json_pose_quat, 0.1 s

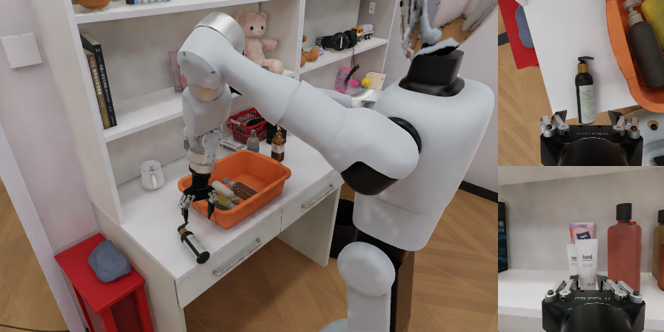R 757 -134 410, 100 9 -3, 9 -100 -4, 31. L 486 235 128, 5 13 -99, -34 -93 -14, 74. Camera -159 778 835, 54 -66 -53, -78 -63 0
{"right": {"position": [0.757, -0.134, 0.410], "rotation": [0.046, -0.718, -0.020, -0.694], "gripper": 0.031}, "left": {"position": [0.486, 0.235, 0.128], "rotation": [0.069, -0.982, 0.175, -0.014], "gripper": 0.074}}

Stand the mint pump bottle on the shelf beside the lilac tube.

{"right": {"position": [0.773, -0.134, 0.409], "rotation": [0.044, -0.717, -0.019, -0.695], "gripper": 0.007}, "left": {"rotation": [0.069, -0.982, 0.175, -0.015], "gripper": 0.075}}
